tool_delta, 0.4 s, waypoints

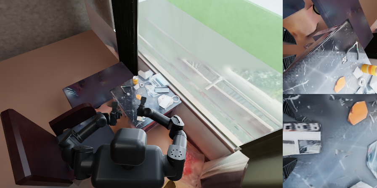R 50 1311 641, 9 91 41, 98 0 -21, 69. L -178 1220 594, 4 77 64, 100 0 -7, 19. Camera 1354, 2 84 54, 100 -3 0

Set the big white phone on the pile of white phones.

R487497508500509499522 L500500500500500500499
